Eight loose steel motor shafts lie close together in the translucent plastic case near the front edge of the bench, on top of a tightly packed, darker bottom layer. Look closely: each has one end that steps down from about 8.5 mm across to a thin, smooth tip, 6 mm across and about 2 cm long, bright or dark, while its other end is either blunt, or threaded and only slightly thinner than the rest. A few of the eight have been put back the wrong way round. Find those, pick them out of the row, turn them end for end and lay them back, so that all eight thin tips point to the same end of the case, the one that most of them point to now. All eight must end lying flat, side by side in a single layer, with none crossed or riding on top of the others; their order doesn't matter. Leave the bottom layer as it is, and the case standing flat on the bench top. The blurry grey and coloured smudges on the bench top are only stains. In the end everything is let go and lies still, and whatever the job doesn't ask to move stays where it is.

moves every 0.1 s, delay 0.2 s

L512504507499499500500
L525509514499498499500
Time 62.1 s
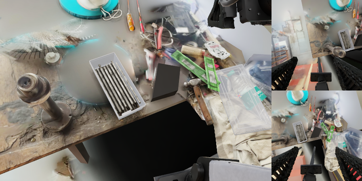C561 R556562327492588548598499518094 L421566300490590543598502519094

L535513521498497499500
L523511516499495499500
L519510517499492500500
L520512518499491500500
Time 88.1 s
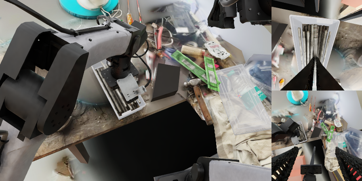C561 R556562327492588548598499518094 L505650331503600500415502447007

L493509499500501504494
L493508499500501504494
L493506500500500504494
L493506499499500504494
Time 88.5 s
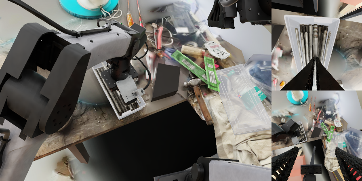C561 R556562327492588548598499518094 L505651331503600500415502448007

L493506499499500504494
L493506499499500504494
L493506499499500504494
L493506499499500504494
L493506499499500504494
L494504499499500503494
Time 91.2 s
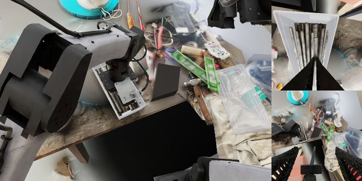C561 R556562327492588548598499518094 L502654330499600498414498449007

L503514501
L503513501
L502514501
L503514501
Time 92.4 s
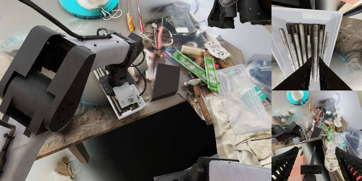C561 R556562327492588548598499518094 L502658330499600499414498449020

L502507500501501499494
L502507500
L502507500
L502507500
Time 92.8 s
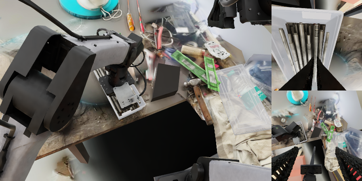C561 R556562327492587548598499518094 L502659330499600499414499449010

L501507500
L501507499
L501507499
L502506500
L502505501
L502505501
L502505501
L502505501
L502505501
L502505501
L502505501
L502505501
L502505500
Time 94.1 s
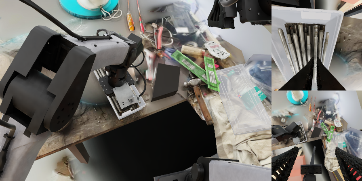C561 R556562327492587548598499518094 L502659330499600499414499449010

L501504499
L501503499
L501502499
hold
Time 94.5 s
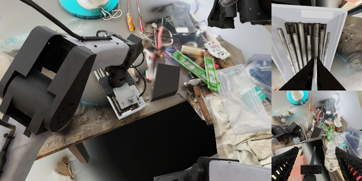C561 R556562327492587548598499518094 L502660330500600500414500449010

L501502499
L500502499
L500502499
L500501499
L500501499
L500501499
L500501498
L500501499
L502490502501501500500
L504479506502501499500
L505470508
L506461509
L507462509500501500500
L505467506498501501500
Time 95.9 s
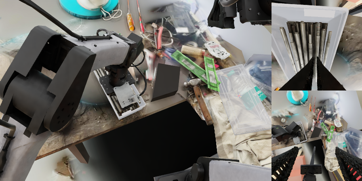C561 R556562327492587548598499518094 L503658331500600501414501449010

L505479505498501501500
L504493502498501501500
L500507495496501502500
L498511492496501502500
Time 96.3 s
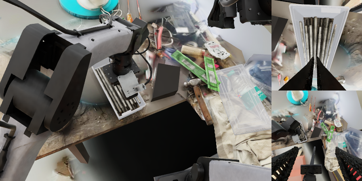C561 R556562327492587548598499518094 L506650337502600504414504449010

L498508493497501501500
L499506493
L499507493498501501500
L501507496
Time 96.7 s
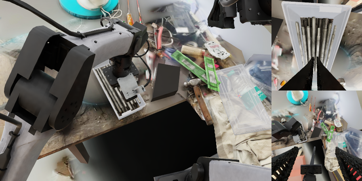C561 R556562327492587548598499518094 L504653335500600501414500449010

L502507498
L502507499
L501506498
L501504499
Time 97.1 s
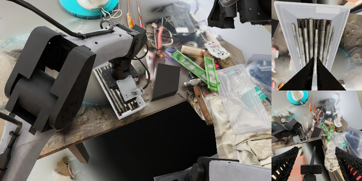C561 R556562327492587548598499518094 L504655334499600500414500449010

L502503499
L502501499
L502501499
L501501499
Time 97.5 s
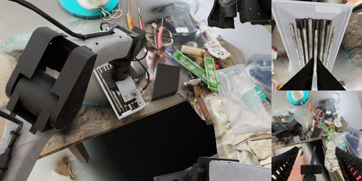C561 R556562327492587548598499518094 L504656334500600500414500449010

L501501498
L502501498
L502501498
L502501499
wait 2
L502501499
hold
L501504499
L500507499
L500509499
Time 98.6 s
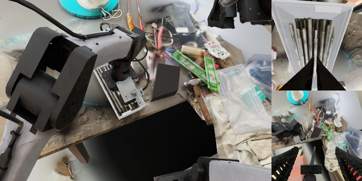C561 R556562327492587548598499518094 L504656334499600500414499449010

L500510499
L500508499
L500507500
L500507500
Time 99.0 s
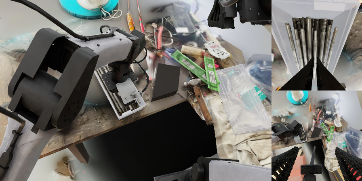C561 R556562327492587548598499518094 L504659333499600500414499449010

L501506500
L500506500
L500504500
L500502499
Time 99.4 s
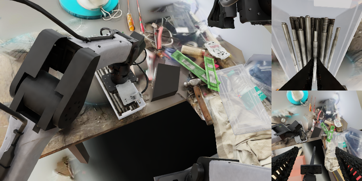C561 R556562327492587548598499518094 L504661334500600500414500449010

hold
hold
hold
hold
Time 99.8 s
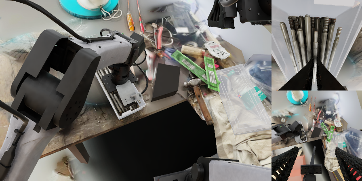C561 R556562327492587548598499518094 L504662334500600500414500449010

L501496501
L502491503501500499500
L501491503501500499491
L501492503501500499491
L502492503501500499494
L502492502501500499494
L502492502501500499494
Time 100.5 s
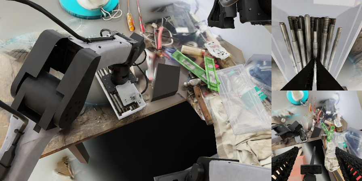C561 R556562327492587548598499518094 L504662334500600500414500449007

L503485504
L505477506502500498494
L504472506
L504467506
L505458507
L506448508503500498494
L503443511503497498494
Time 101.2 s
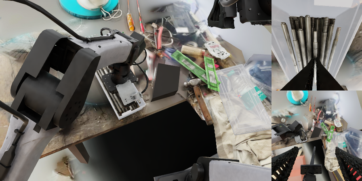C561 R556562327492587548598499518094 L504660334499600500414499449007

L500441511503494498494
L492453517501487499494
L485467522500480500494
L480477526499474500494
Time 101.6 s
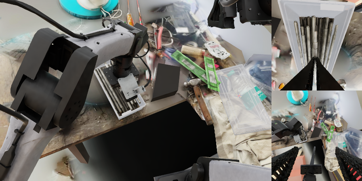C561 R556562327492587548598499518094 L505653336499600500414500449007

L477492520496473501494
L480501508494477502494
L488501498494475502494
L495497494496473501494
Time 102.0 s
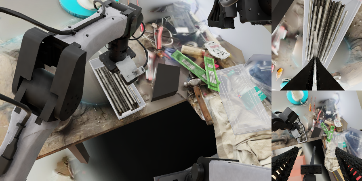C561 R556562327492587548598499518094 L501647347501600504424503435007

L498493496498454500494
L499492498499437499494
L499492498500423499494
L499492498500416499494
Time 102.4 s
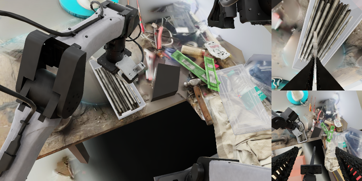C561 R556562327492587548598499518094 L499649346499600500451500413007

L499492498500413499494
L500490500501411499494
L500490501501410499494
L500490501501410499494
